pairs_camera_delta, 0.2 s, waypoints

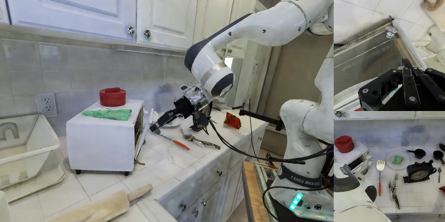R -50 64 602, -82 57 -1, -7 -13 -99, 0. Camera 424, 7 -95 -30

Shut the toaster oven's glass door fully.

position x=-30 y=-2 z=-4 rotation rx=-3.3 ry=+2.5 rz=+0.9 grip=-1
